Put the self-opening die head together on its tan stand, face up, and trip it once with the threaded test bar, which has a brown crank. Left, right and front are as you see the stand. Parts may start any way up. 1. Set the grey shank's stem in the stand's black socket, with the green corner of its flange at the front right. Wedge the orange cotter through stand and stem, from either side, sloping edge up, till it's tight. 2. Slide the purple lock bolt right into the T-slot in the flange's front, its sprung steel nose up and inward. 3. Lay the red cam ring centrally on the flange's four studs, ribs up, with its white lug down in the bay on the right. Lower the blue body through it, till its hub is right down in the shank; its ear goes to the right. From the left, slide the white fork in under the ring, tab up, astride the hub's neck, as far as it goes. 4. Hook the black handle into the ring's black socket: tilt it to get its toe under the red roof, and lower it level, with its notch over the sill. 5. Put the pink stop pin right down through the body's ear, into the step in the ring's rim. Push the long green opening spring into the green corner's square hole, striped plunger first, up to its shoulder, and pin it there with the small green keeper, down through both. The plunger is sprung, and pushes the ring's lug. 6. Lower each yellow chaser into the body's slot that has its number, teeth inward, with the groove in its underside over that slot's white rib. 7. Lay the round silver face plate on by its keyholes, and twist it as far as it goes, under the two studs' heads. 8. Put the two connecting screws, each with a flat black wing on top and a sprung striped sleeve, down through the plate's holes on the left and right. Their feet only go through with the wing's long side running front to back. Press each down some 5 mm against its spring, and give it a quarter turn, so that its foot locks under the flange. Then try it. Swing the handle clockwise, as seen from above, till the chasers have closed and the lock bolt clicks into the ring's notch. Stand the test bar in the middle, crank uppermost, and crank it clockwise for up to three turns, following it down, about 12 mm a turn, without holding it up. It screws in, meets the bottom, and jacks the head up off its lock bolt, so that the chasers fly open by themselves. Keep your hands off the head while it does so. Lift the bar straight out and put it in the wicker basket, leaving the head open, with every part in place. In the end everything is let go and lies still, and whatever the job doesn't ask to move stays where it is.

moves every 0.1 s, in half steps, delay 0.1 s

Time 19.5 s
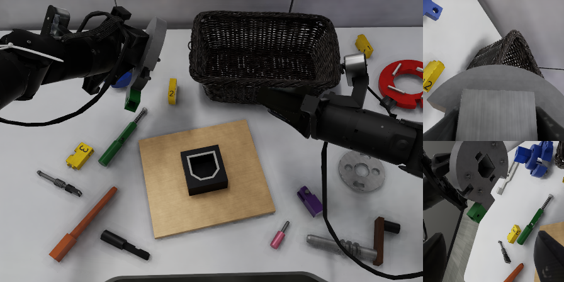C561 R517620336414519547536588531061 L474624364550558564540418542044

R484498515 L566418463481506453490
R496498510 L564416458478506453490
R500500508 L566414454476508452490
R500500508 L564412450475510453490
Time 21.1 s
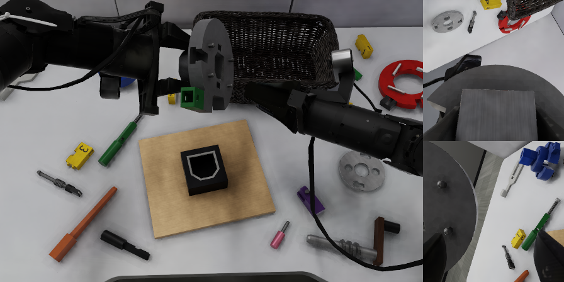C561 R516620338414518548536588532061 L500612340586549518504459591044

L511508502491498492490
L511498502495498493490
L510492501497498492490
L510488501497498492490
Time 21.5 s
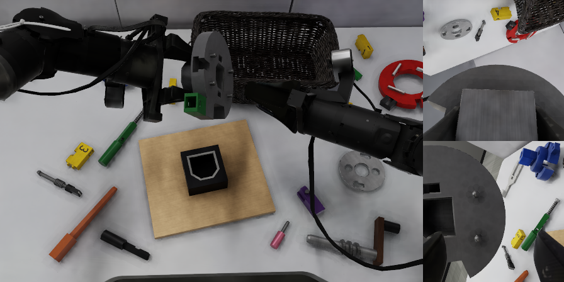C561 R516620338414518548536588531061 L500616341585550516504463593044

L510490501498498493490
L510490501498498493490
L510490501498498493490
L511490499497500492490
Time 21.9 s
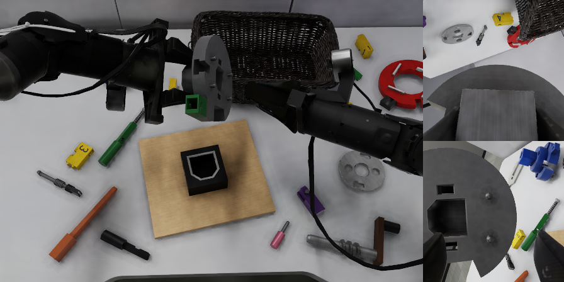C561 R516620338414518548536588532061 L500619342584551516503465594044

L510484498498500493490
L511480497500500492490
L510474495502500491490
L510472495502500491490
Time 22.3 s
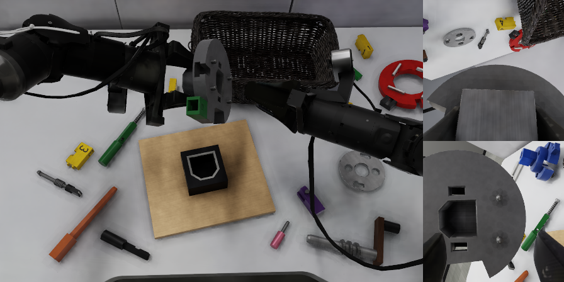C561 R516620338414518548536588532061 L500621342584552515503467594044

L510472495502500491490
L511470497502500491490
L511472497502500491490
L511472497502500491490
L511470497502500491490
L511470497502500491490
L511472497502500491490
L511472497502500491490
L511470497502500491490
L511470497502500491490
L511472497502500491490
L511472497502500491490
L511472497502500491490
L511470497502500491490
L511470497502500491490
L508474497502500491490
L508474497503500494490
L507474498503500494490
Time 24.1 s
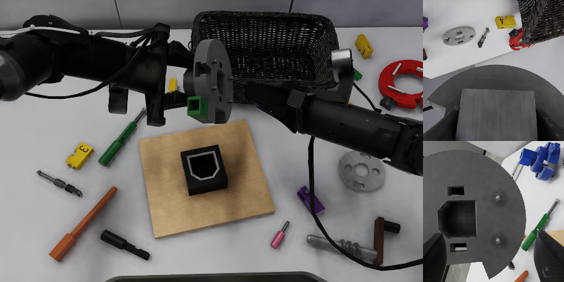C561 R516620338414518548536588532061 L500620342585551515503467594044

L506476497503500494490
L506476497503500494490
L506476497503500494490
L506476497503500494490
L506476497503500494490
L506476497503500494490
L506478497503500494490
L506480497
L504486498
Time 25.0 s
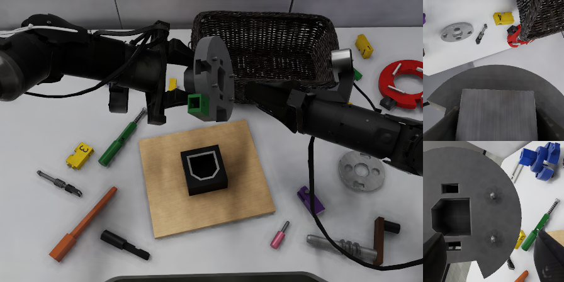C561 R516620338414518548536588532061 L501618342585550516502467594044

L504492498
L501492499
L501492499
R485504511501498499500 L501492499
R470508521 L501492499
R474508520 L501492499
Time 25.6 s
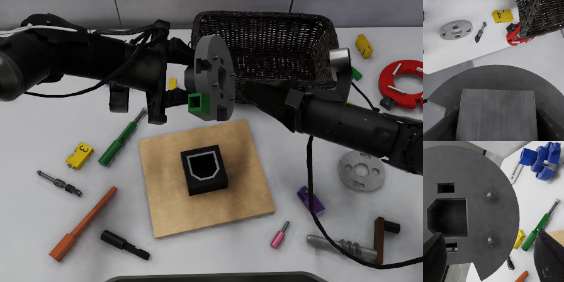C561 R514621339414518547536587532061 L501618342585549516502467594044

R475506518503498500500 L501494499
R477506517 L501496499
R474504517 L503496500
R481502512
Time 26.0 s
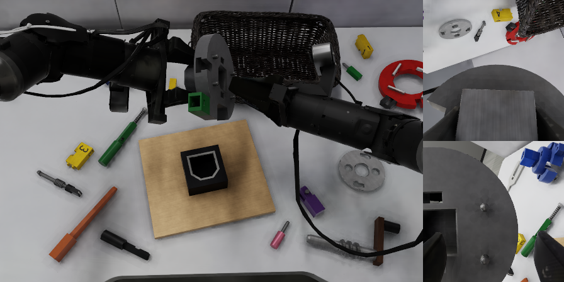C561 R509622342413518547536587533061 L501618342586549516501466594044

R485502511
R485502508
R485502508
R485502508
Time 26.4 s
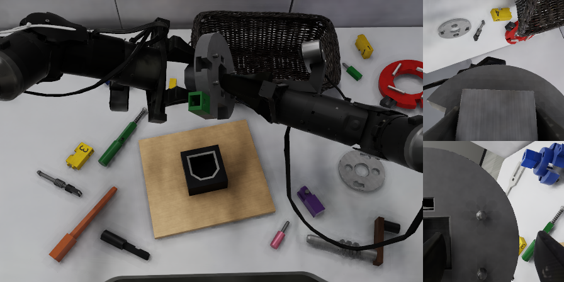C561 R507623343413518547536587533061 L501617342586549516501466594044

R486500509
R488500508
R492500503
R497500500
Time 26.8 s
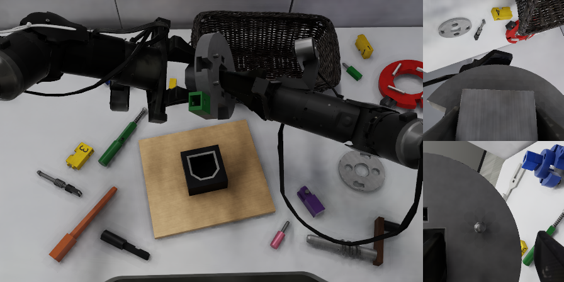C561 R505623345414518547536587533061 L501617342586549516502466594044

R497502497
R499502499
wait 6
R499500499500498500460
R499500499500498500460
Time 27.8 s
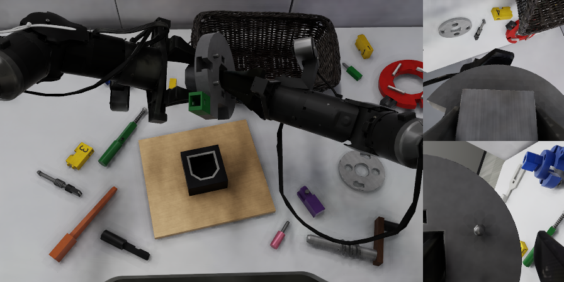C561 R505622345413517547535587534047 L501617342586549516502466594044

R500502497500500500460
R501504499499500499460
R501506499499500499460
R501504499499500499460
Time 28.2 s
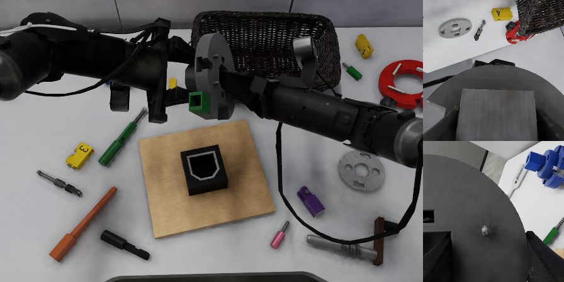C561 R505622345413517547535587534046 L501618342586549516502466594044

R501504499
R503506500
R501504499
R501504499
R501506499
R501506499
R501504499
R501504499
R501506499
R501504499
R501504499
R501504499
R501504499
R501504499 L499500499500500500514
R501506499 L499500499500500500514
R501504499 L500500500500500500512
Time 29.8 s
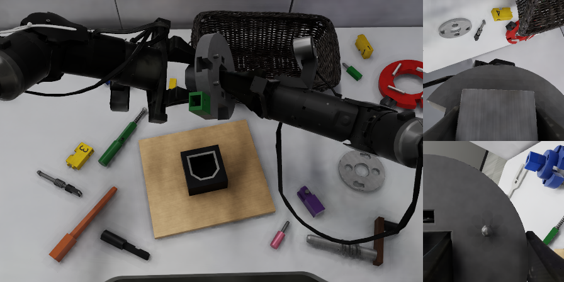C561 R505624345414519547537587533046 L501616341586548516502466594055

R498492496 L497510503
R495490493 L499512501
R495490493 L499512501
R495490493 L499512501
R495490493 L499512501
R495490493 L499512501
R497490494 L489506501
R497492494 L476502500
R496492496 L467496497
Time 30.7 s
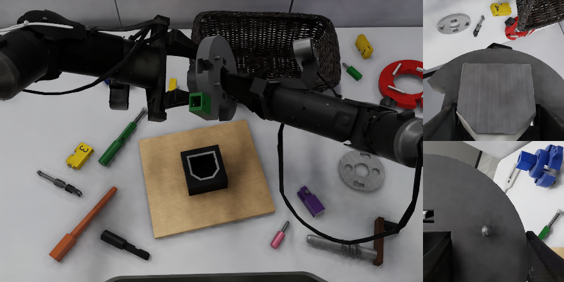C561 R506624345414520547538587532046 L501615341587547516502466594056

R496490496 L462492495
R497484500 L447494487500498506500
R499482501504500504490 L431494481502496510500
R500478503506500505490 L418508469508492518500
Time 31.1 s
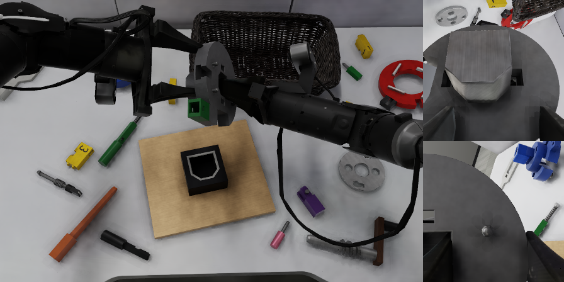C561 R505626344414522546539586532046 L493608339587546519500462592056

R500476503505500507490 L413522459513488525500
R500474503505500507490 L423530463513488525500
R499474504503500508490 L425538464517486526500
R499474504503500508490 L422542462520484529500
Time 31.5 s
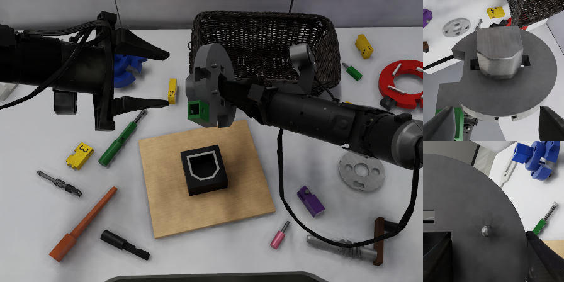C561 R505627344414522546539586532046 L484606332583550526499455590056

R500474506503500508490 L432542468517486526500
R502466515510504504490 L432546465517486529500
R506460527517508499490 L429552463519484530500
R504460525516508501490 L442548475513486525500
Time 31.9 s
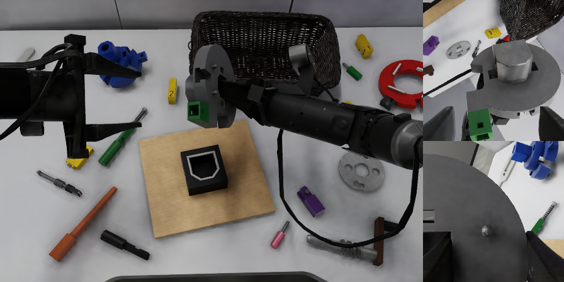C561 R505628345415524546541585533046 L475609324575555537499445584056

R509448541525512496490 L446548476511488524500
R513436555532516494490 L446548476511488524500
R517426564540520488490 L448550474511488524500
R521420570543524485490 L451550477511490524500
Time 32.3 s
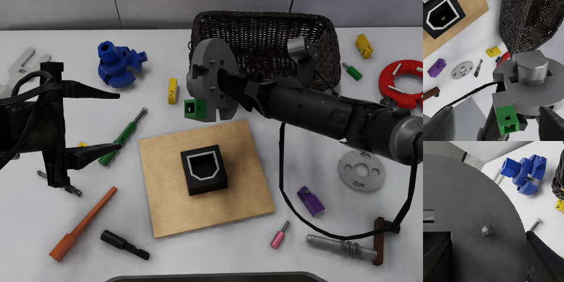C561 R507626351420525554551576540046 L469612318569557545499438579056

R525418568542524481490 L463542491505492518500
R526414567541524478490 L472536499501494514500
R529408564540524477490 L479530505498496511500
R530406559540524477490 L482530505499496510500
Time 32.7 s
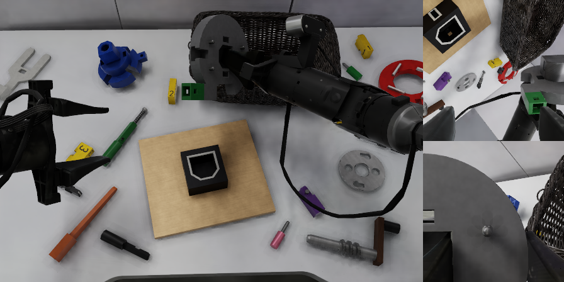C561 R511620362432527568570554547046 L466613316566558548500436577056

R530402554538522475490 L482528505498496509500
R531402549535522473490 L482528505498496509500
R533402544531520472490 L483528507498496509500
R533400538530520470490 L485528505498498509500
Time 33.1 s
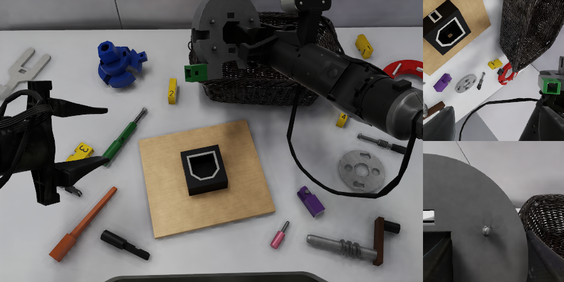C561 R515615369444530577582533547046 L466614316565558549500436576056

R531402531525516469490 L485528505498498509500
R528406525522514466490 L485528505498496509500
R524418519518510465490 L485528505496496507500
R519428512514506461490 L485528505496496507500
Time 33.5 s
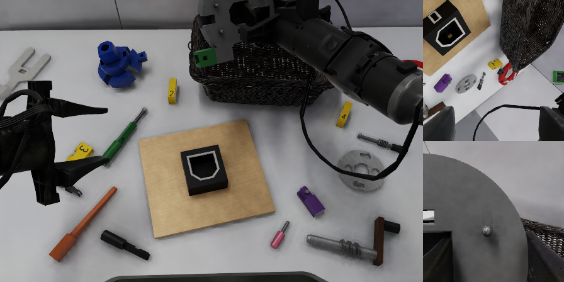C561 R519609374457536583590509542046 L466614316565558549501435576056

R512446505508498461490 L485528505496496507500
R503462500501492460490 L485528505496496507500
R493482496494488465490 L485528505496496507500
R485498492493484466490 L488524505496498507500
